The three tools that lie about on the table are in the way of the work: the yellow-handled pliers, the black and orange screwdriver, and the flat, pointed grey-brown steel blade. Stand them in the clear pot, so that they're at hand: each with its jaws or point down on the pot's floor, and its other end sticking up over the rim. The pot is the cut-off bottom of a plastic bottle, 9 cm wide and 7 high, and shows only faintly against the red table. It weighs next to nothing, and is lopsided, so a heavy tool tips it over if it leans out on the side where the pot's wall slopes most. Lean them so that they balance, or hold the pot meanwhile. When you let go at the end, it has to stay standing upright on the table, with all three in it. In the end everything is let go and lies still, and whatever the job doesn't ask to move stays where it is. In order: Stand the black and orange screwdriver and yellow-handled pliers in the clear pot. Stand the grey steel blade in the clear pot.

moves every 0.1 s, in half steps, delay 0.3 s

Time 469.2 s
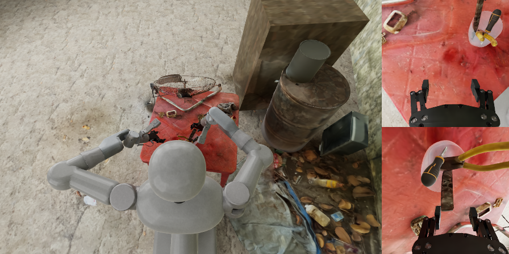C560 R505791416458589516411456513063e584730345 L448785398548575546569500428069e364708315

R518434495495530516500
R510462497499516510500
R502484500
R498496498e502488502
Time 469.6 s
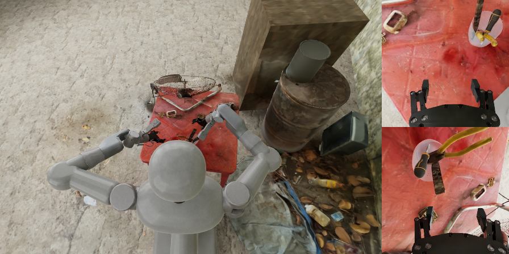C560 R509776415452585522422447534069e590727341 L448785398548575546569500428069e364708315

R498496498e500488502
R500496500
R498496500
hold
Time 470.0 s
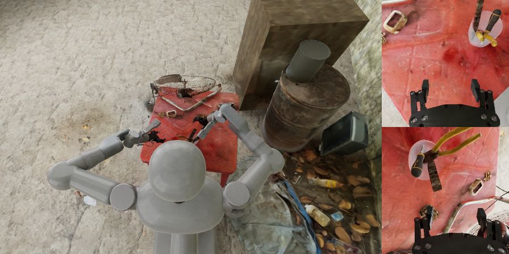C560 R509775415451584523424446535069e593726339 L448785398548575546569500428069e364708315

hold
hold
hold
hold
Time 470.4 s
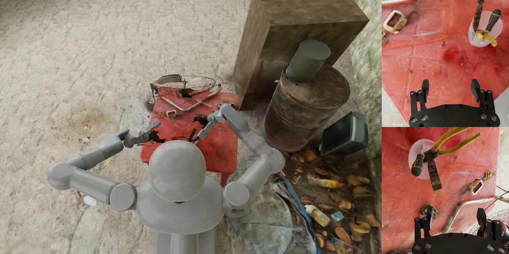C560 R509774416451584523424446535069e593725339 L448785398548575546569500428069e364708315

hold
hold
hold
hold
